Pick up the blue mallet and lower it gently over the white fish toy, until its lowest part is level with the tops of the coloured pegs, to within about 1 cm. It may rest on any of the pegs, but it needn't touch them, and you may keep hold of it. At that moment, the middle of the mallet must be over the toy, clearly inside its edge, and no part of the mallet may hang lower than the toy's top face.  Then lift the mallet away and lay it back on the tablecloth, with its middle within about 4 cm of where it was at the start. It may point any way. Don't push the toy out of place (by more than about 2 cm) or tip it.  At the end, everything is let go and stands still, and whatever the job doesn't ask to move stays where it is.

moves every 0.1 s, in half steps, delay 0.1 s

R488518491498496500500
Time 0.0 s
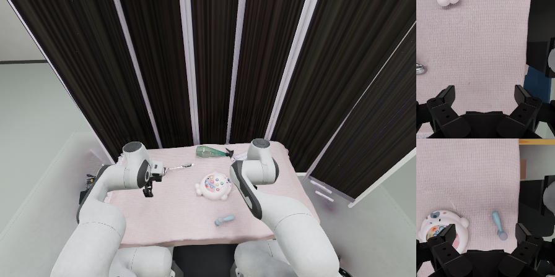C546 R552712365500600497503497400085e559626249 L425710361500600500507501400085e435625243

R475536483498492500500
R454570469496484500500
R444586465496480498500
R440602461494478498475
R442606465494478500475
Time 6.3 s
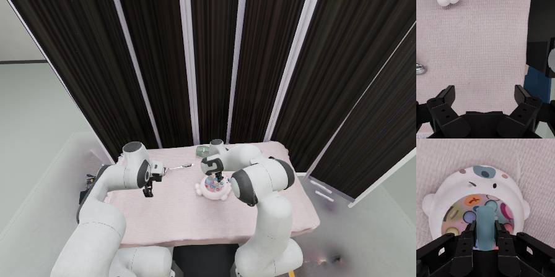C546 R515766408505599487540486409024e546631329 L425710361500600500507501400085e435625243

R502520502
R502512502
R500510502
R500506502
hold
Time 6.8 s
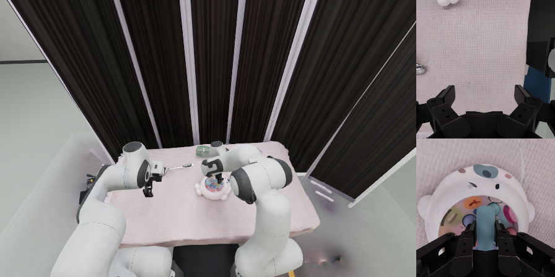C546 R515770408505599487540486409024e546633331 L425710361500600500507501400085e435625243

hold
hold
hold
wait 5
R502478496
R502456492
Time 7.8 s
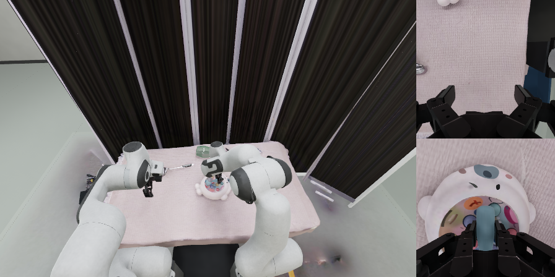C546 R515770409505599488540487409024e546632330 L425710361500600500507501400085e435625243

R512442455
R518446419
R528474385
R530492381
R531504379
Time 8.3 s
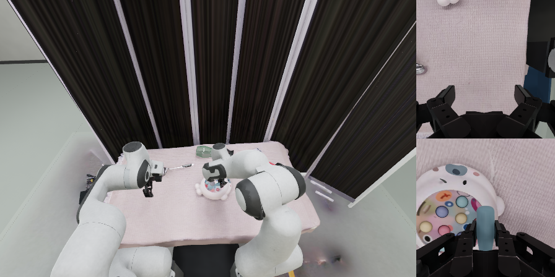C546 R519760392506599487539486409023e548624314 L425710361500600500507501400085e435625243

R531502379
R531498379
R531500379
R526528389
R523554399
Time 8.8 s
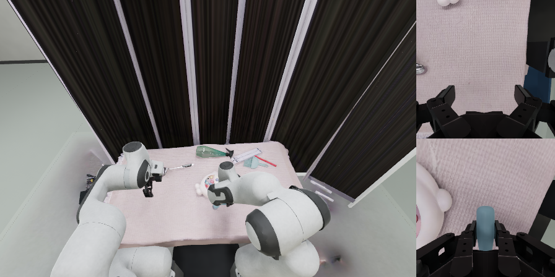C546 R527761362506599487539486409023e551618292 L425710361500600500507501400085e435625243

R515586437
R508596468
R500582496
R502560502
R502528504
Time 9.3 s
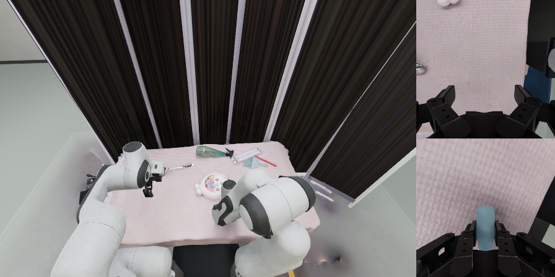C546 R530781349505599487540486409023e549620304 L425710361500600500507501400085e435625243

R502518500
R500512500
R500508500
hold
hold
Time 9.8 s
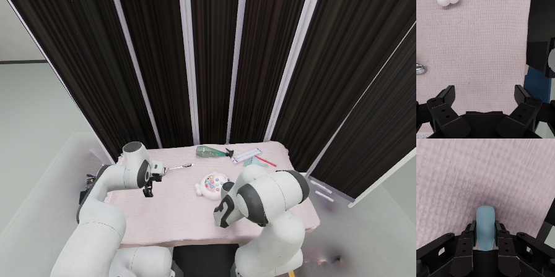C546 R530785350505599488540487409023e548622311 L425710361500600500507501400085e435625243

hold
hold
R502500500500500500536
R502500500500500500536
R500494500500500500536
R500490500500500500527
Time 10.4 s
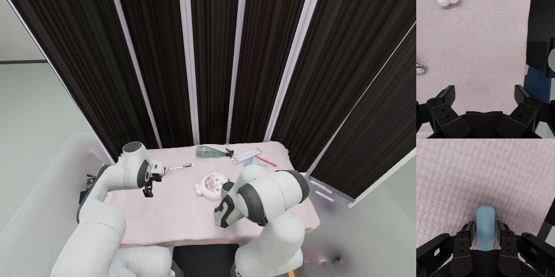C546 R530785350505599488539487409038e549622310 L425710361500600500507501400085e435625243

R500468498500500500518
R500450498500500500508
R500424498500500500525
R500412496498500500525
R500412496498500502521
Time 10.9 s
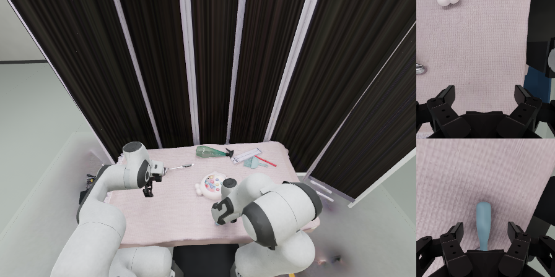C546 R530773350506599489539487409069e550619295 L425710361500600500507501400085e435625243

R500418496498500502512
R500444496
R498464498
R498488498
hold
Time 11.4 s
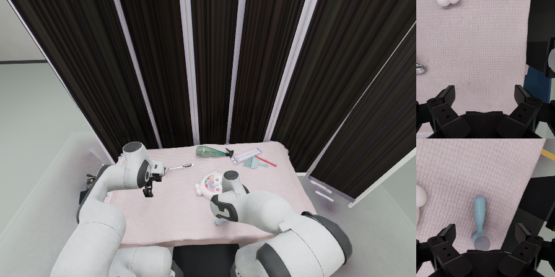C546 R530758350505599488539487409085e555618272 L425710361500600500507501400085e435625243

hold
hold
hold
hold
hold
hold
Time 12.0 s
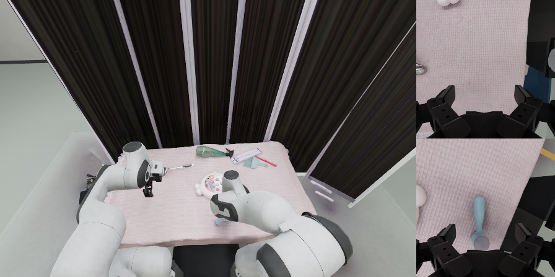C546 R530757350505599488539487409085e555618272 L425710361500600500507501400085e435625243

hold
hold
hold
hold
hold
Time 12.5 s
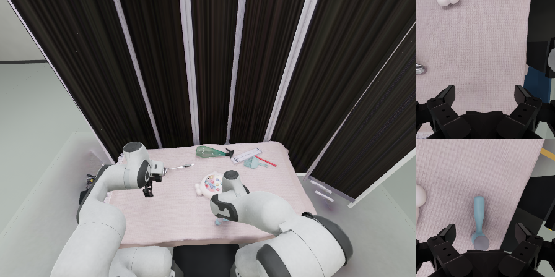C546 R530757349505599488539487409085e555618272 L425710361500600500507501400085e435625243

hold
hold
hold
hold
hold
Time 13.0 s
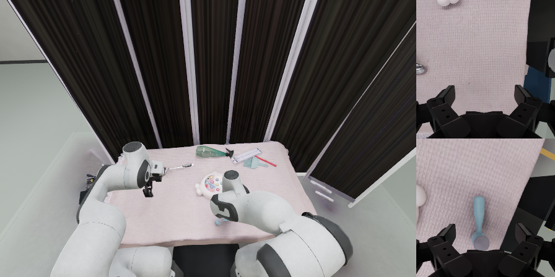C546 R530757349505599488539487409085e555618272 L425710361500600500507501400085e435625243

done
